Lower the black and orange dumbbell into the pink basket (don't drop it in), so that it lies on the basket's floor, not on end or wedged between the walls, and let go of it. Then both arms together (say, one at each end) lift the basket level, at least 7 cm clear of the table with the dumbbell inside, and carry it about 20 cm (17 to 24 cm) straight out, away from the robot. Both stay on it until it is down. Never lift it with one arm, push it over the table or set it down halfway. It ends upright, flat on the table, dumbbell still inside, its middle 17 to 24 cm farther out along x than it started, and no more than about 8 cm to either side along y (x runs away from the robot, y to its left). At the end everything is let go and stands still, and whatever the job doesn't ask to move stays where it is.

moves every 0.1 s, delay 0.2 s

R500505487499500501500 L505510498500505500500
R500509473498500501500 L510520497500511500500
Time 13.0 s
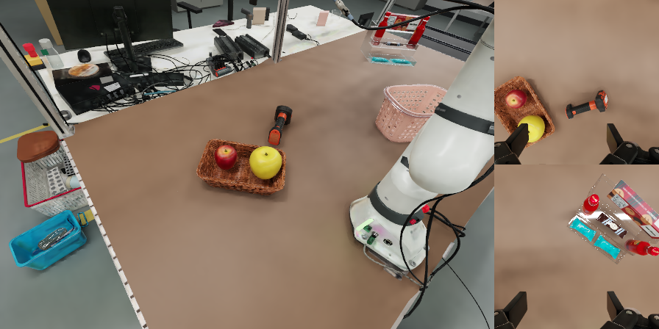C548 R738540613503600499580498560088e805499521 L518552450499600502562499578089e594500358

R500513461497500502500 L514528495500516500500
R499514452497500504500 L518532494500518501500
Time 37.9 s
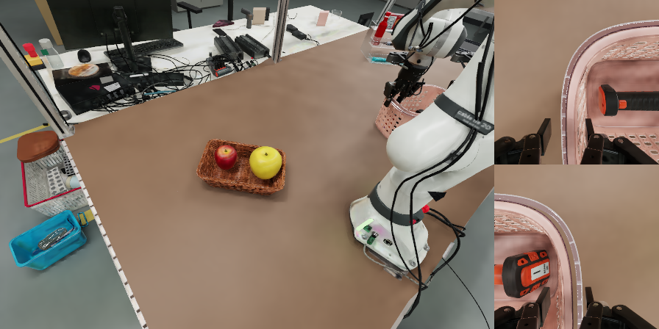C548 R734631467500600500599500515029e840509461 L661631454500600500599500516029e620500363

R500501501500499500474e500502496 L501500503500500500475
R501501500500499499474 L500500502500500500479
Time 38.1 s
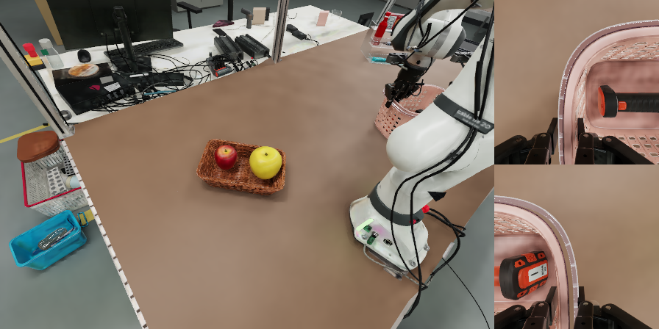C548 R734631467499600500599501515026e840509461 L661632454500600500599500516021e619500364

R501501500500499499474 L500500502500500500479
R501500500 L500500501500500500479
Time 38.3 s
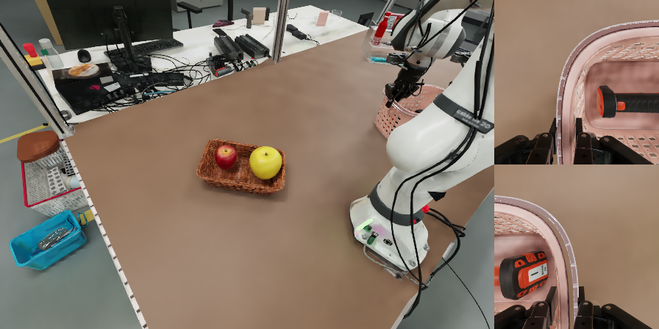C548 R734631467499600500599501515026e840509461 L661632454500600500599500516021e619500364

R501484500 L500483501
R501467500 L500467501
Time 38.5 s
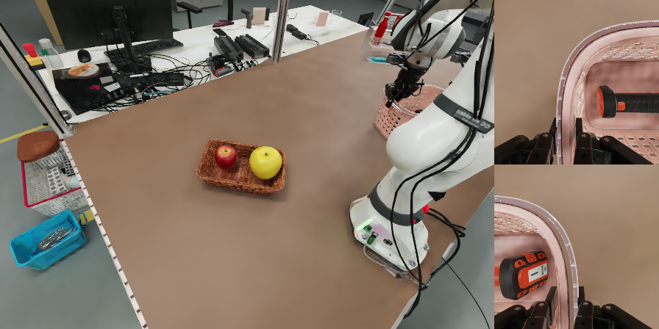C548 R734631467499600500599501515026e840509461 L661632454500600500599500516021e620500364

R501449500 L500449501
R501434498 L500433498
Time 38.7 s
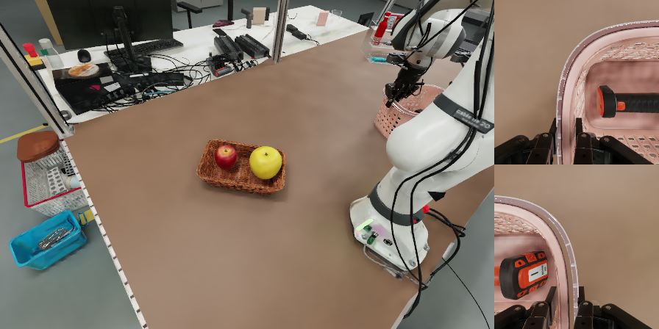C548 R734630468500600499599500515026e841509461 L661631455500600500599500516021e620500364

R496428501 L495425501
R492426505 L492424505
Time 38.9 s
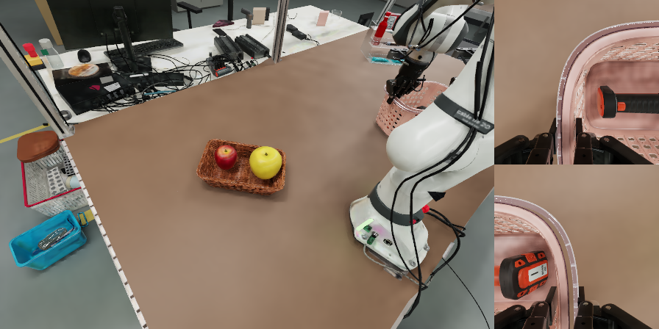C548 R734623468500600499599500515026e844511460 L661624456500600499599500516021e620499361

R486443514 L485441514
R481459522 L480459522
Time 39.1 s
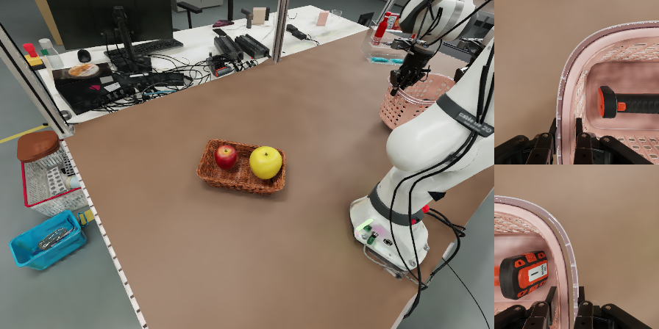C548 R732614470499600499599501515026e848512460 L660614457499600499599501517021e621498357

R477476528 L476477528
R474485532500498497490 L474488532
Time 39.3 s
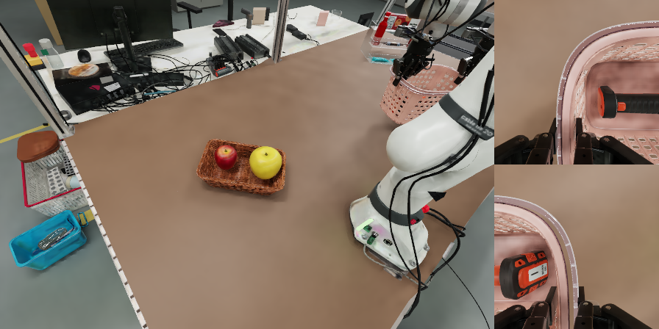C548 R729608473498600500599502515026e847513459 L657607460498600501599502517021e620497355

R473489533500499497490 L472493533
R471492534500499497490 L470495535
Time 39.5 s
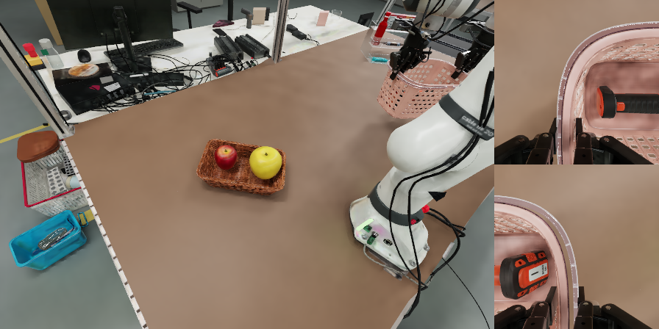C548 R726606477497600500599502515026e844511459 L653605465499600502598500517021e619497357

R471493533 L469495535
R470493533 L469494534
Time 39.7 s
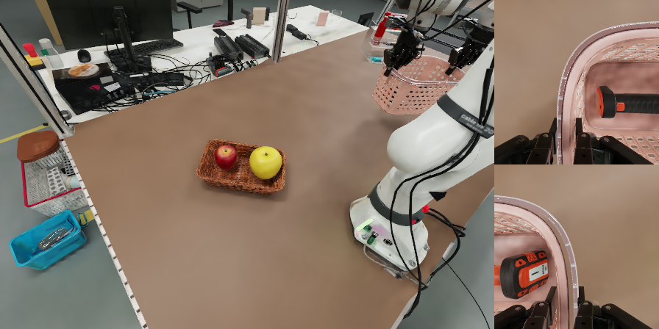C548 R720606484498600500599502515025e837508461 L648606472500600502598500517021e617499362

R470493533 L469494534
R469493533 L468493534
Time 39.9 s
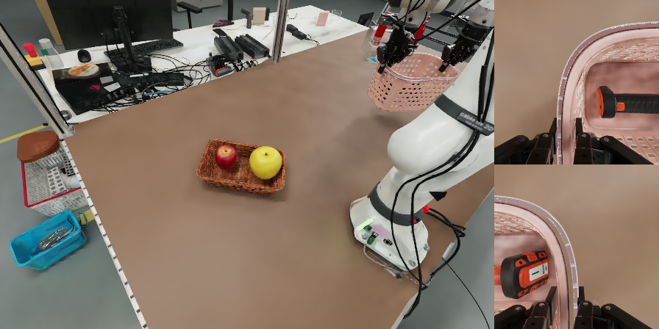C548 R716606490498600500599502515025e831506463 L644606477500600502598500517021e616500366

R469493533 L468493534
R469494533 L468494534
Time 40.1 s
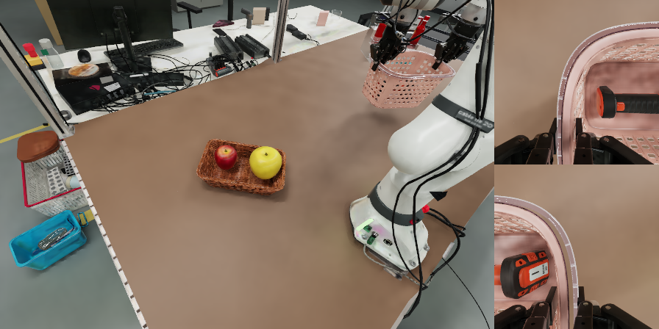C548 R712606495498600500599502515025e825503466 L639606483500600502598500517021e614502370

R472503530 L470503531
R474512528 L473512528
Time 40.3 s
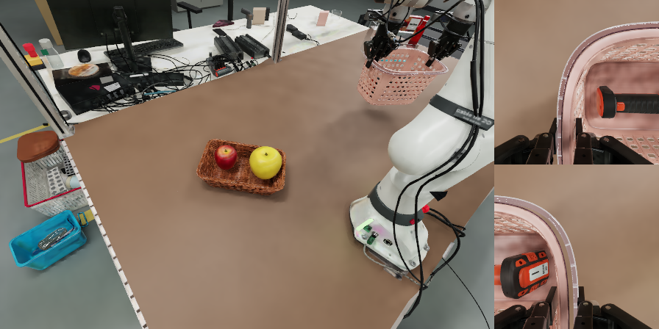C548 R708606499498600500599502515025e821502469 L636606487500600502598500517021e612504373

R482524518 L481524519
R489532510 L487533511
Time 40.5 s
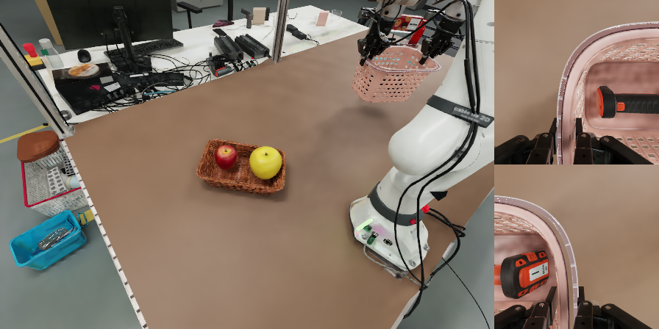C548 R704608504498600500599502515025e815500474 L632608491500600502598500518021e611506377

R495536503 L493537506
R498535500e479495536 L496535503
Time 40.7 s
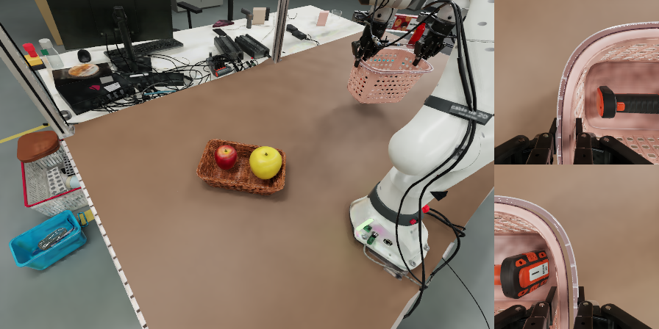C548 R702613507498600499599502516025e811499479 L630614494500600500598500518021e609508381

R499526499e484496530 L497525501
R499522499 L497520499
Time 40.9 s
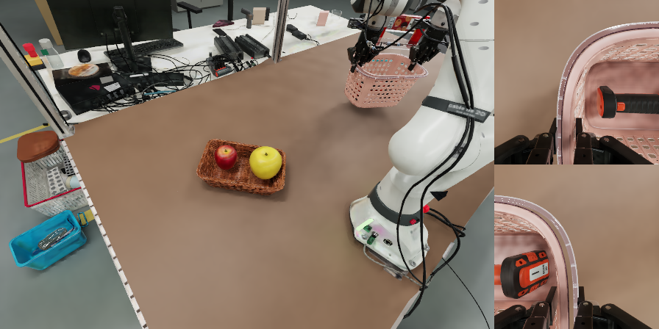C548 R702619507499600499599501516025e807498484 L630620494501600499598499517021e608511384

R498518499 L497515498
R498516499 L497512497
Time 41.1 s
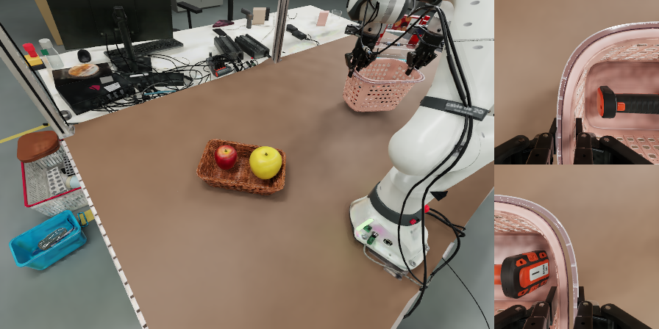C548 R702624507499600498599501516025e805498489 L630625495501600499599499517021e608512387

R498514499 L497510497
R499511499 L498508497
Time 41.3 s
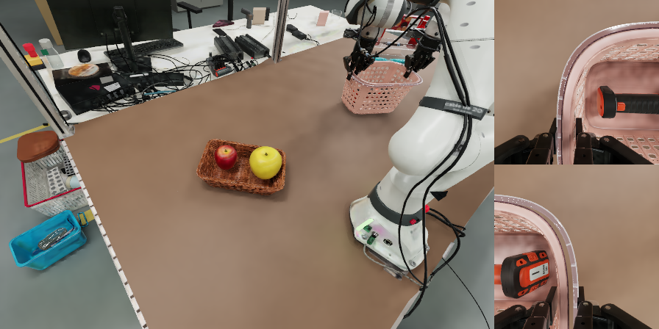C548 R702627507499600498599501516025e803497493 L629629495501600499599499517021e607513388

R499508500 L498504497
R499507500 L498503497
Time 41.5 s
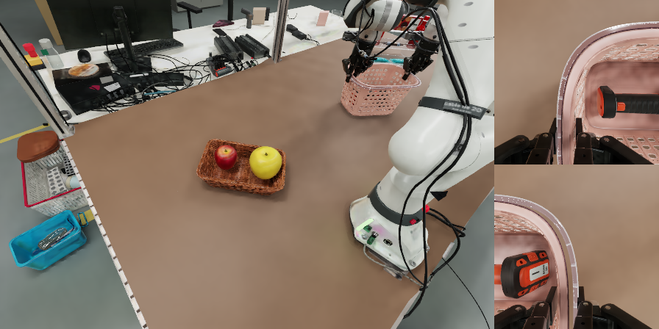C548 R702629507499600498599501516025e802497495 L629630495501600498599499517021e607514389

R499507500 L498503498
R499507500 L498504498
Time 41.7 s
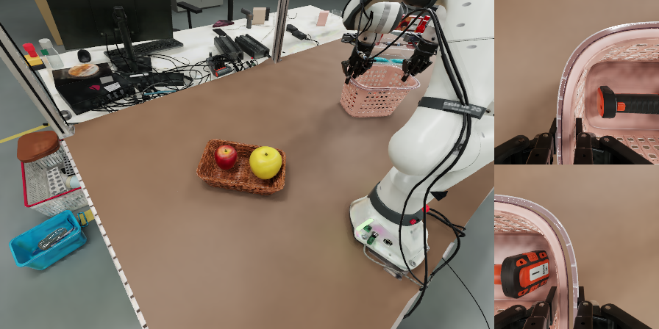C548 R702630507499600498599501516025e801497497 L629632495501600498599499517021e607514389

R500508500 L499506497
R500507500 L500505497
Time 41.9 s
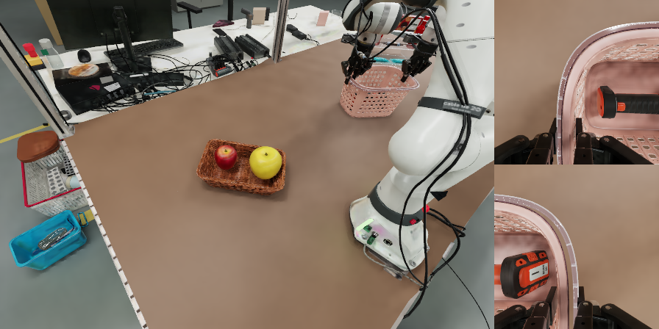C548 R701631507499600499599501516025e800498499 L629632495500600499599500516021e607514389

R500506500 L500505497
R500505500 L500505497
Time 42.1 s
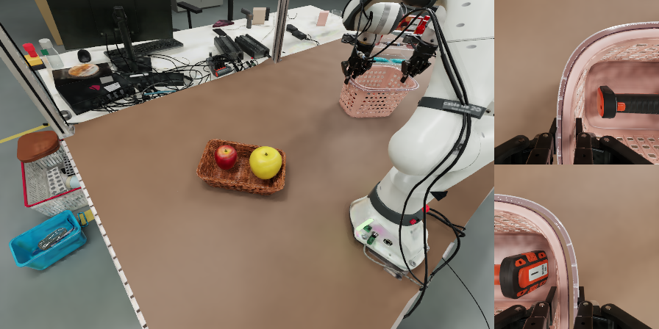C548 R701631507499600500599501516025e800498500 L629632495500600499599500516021e607514389

R500505501 L500505497
R500505501 L500505497
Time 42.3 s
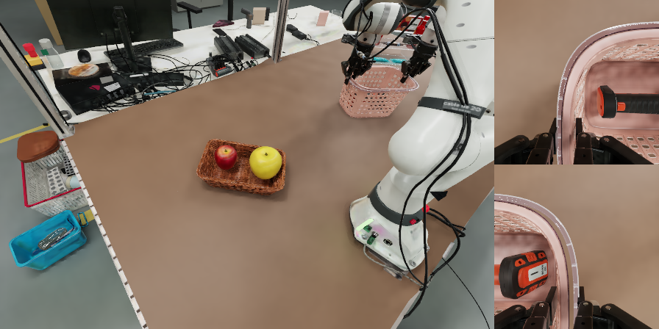C548 R701631507499600500599501516025e800498500 L629632495500600499599500516021e607514389

R500505501 L500505497
R500505501 L500505497
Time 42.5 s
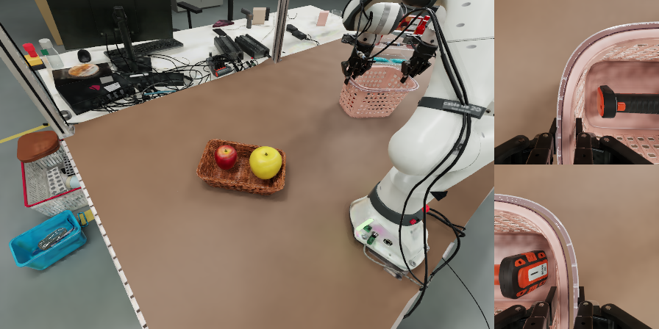C548 R701631506499600500599501516025e800498500 L629632495500600499599500516021e607514389

R500505501 L500505497
R500504501500499500535 L500504497501500500539
R500504501500499500535 L500503497501500500539
R500503501500499500535 L500503497501500500539
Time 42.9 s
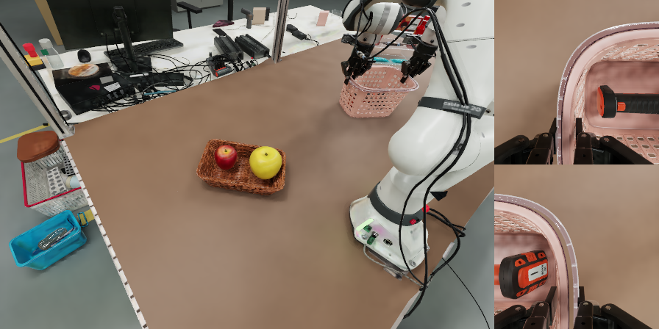C548 R701631506499600500599501516025e800498500 L629632495500600499599500516021e607515389

R501502502500499499526 L502501497501500500530
R502488503501500499517 L504485497501501500522
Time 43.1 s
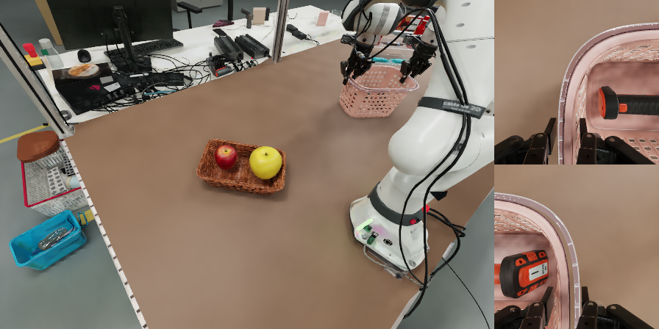C548 R701632506499600499599501516043e800498501 L628633495500600499599501517039e607515390

R501474503502500499508 L506470496501501500513
R501456503 L505452496501501500505
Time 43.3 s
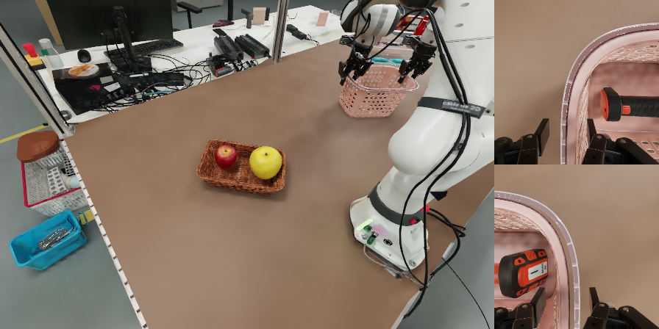C548 R701632506499600498599501516060e799498501 L628634495500600499599501517056e607515390

R503441505504499499500 L504438494
R503432504505499500500 L505430492
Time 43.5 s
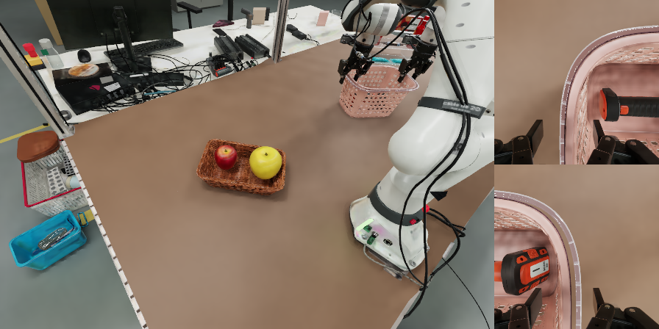C548 R701627506500600495599501515060e801497496 L628628496498600501599501517060e607513388

R504427501505499500500 L506427490
R506445498505499500500 L506447489498501497500
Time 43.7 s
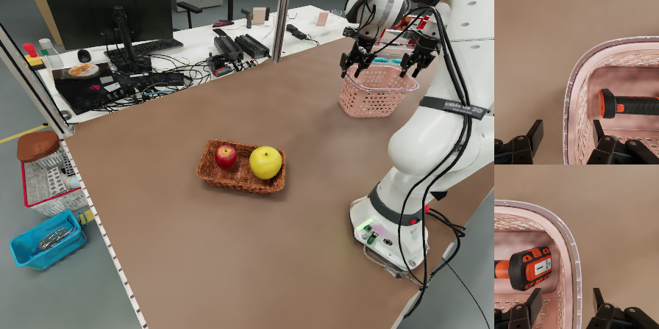C548 R700621507500600496599501515060e804498491 L627621497497600501598502517060e608512386

R506464497504499500500 L506468489498502497500
R507480496 L506486489497502496500
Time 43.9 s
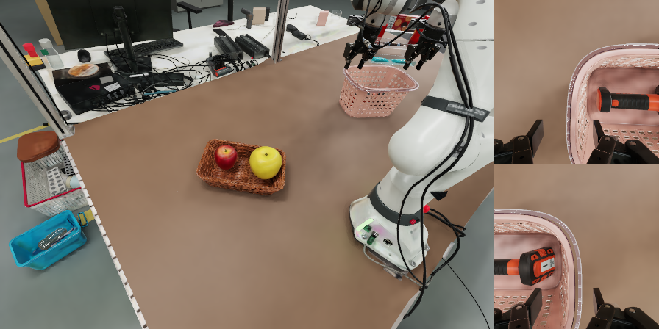C548 R700612508499600498599501515060e808498484 L627612497497600502598503518061e609509383

R507489496 L506494490497503496500
R507491496 L506496490497503496500
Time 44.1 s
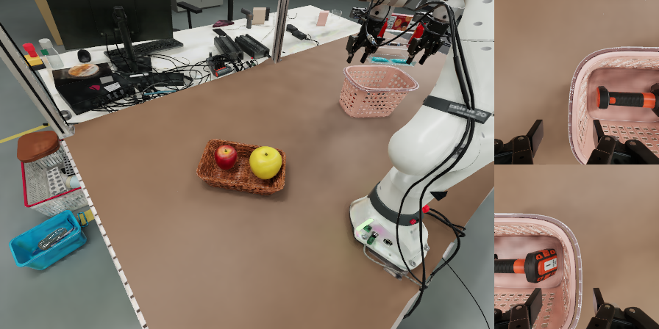C548 R700610508499600500599501515060e810498481 L627609497496600502598503518061e609508382

R507492496 L506495491497503496500
R505492496 L505495493498502497500
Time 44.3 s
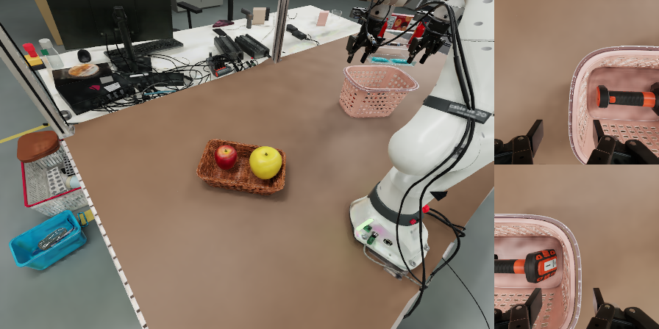C548 R700610508499600500599501516060e810498481 L628609496497600501598502518061e609508381

R503494497 L503495495
R502496498 L501495497
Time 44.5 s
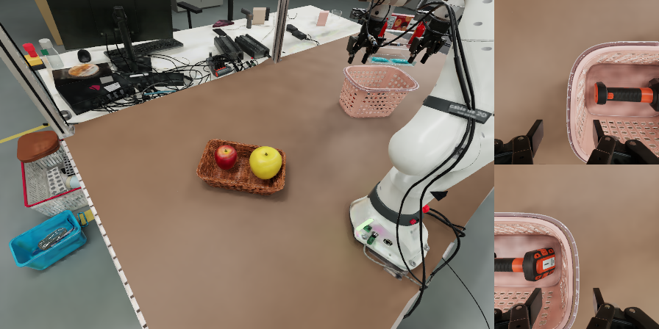C548 R701608507500600500599500516060e811499480 L629609495500600500599500516061e609508381

L500496498
L500497499
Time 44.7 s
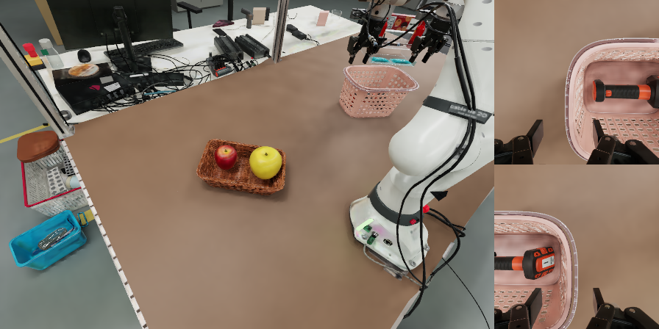C548 R702608507500600500599500516060e812499479 L629609495500600500599500516061e609508381

hold
R500502501
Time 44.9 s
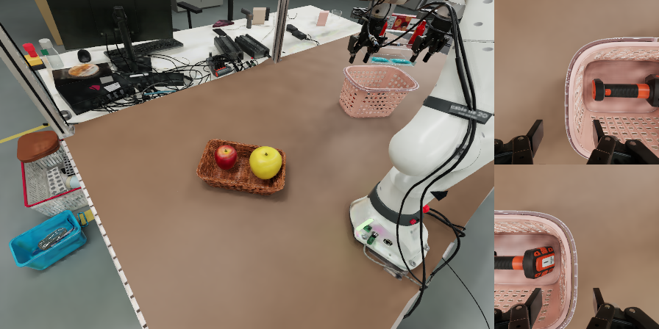C548 R702607506500600501599500516060e812499478 L629608494500600500599500516061e609508381

R500502501
R500502500
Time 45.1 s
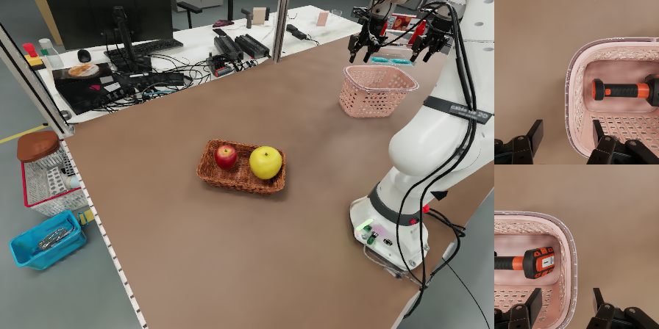C548 R702607507500600501599500516060e812499478 L629608494500600500599500516061e609508380

R500502500
R499502500
R499502500
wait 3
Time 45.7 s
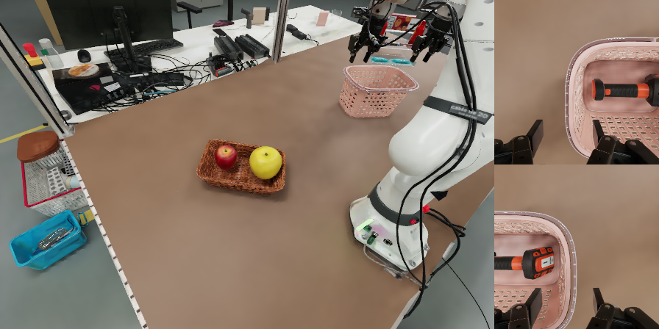C548 R702607507500600500599500516060e812499478 L629608494500600500599500516061e609508380

hold
hold
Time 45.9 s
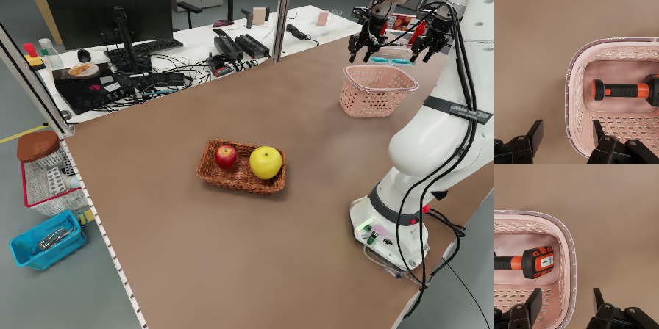C548 R702608506500600500599500516060e812499479 L629608494500600500599500516061e609508380

R498499501
R498499501
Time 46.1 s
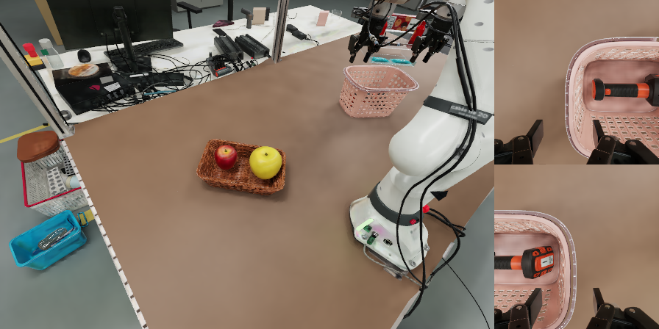C548 R702608506500600500599500516060e812499479 L629608494500600500599500516061e609508380

R498499501
R498499501
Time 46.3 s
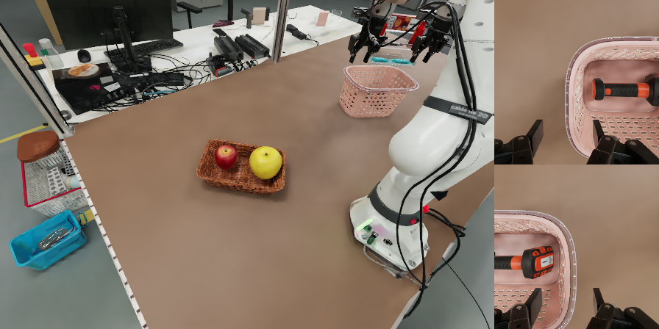C548 R702608506500600500599500516060e812499479 L629608494500600499599500516061e609508380

R498499501
hold
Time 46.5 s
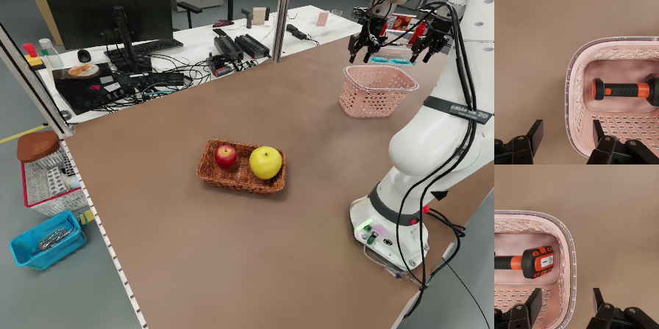C548 R702608506500600500599500516060e812499479 L629608494500600499599500516061e609508380

hold
hold
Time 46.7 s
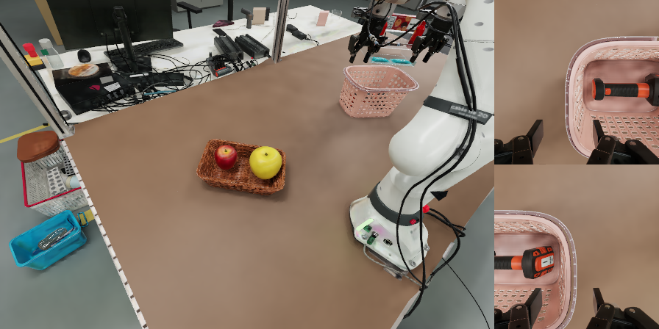C548 R702608507500600500599500516060e812499479 L629608494500600499599500516061e609508380

hold
hold
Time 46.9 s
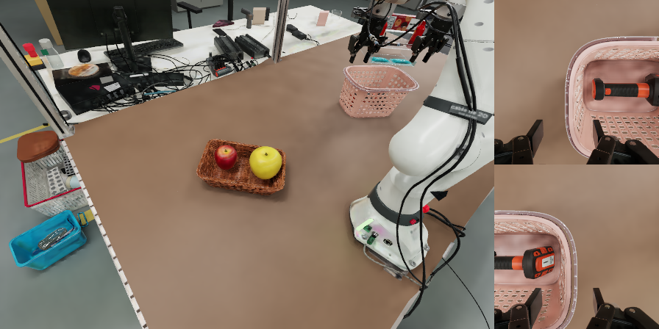C548 R702608507500600500599500516060e812499479 L629608494500600499599500516061e609508380

hold
hold
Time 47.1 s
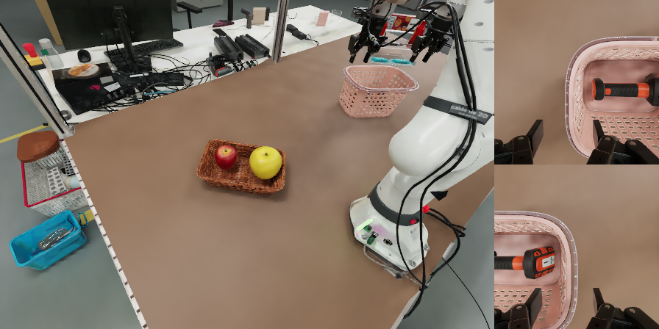C548 R701607507500600500599500516060e812499479 L629608494500600499599500516061e609508380

done
